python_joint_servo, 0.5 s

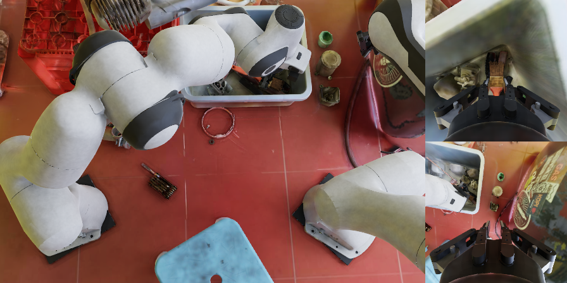R joints -24 -43 -25 -149 -17 108 -48, 339 -396 323, 0 1 -100, 21 -98 -1, 24. L joints 1 37 4 -101 -4 138 17, 387 -186 57, 0 1 -100, -91 40 0, 32. Camera -138 11 1185, 28 -3 -96, -1 -100 2
right.servo_j([-0.423, -0.749, -0.438, -2.597, -0.303, 1.878, -0.846])
right.gripper.move(0.024)
left.servo_j([0.014, 0.646, 0.074, -1.763, -0.067, 2.401, 0.295])
left.gripper.move(0.032)

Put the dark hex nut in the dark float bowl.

right.gripper.move(0.025)
left.servo_j([0.014, 0.640, 0.075, -1.768, -0.067, 2.404, 0.293])
left.gripper.move(0.046)
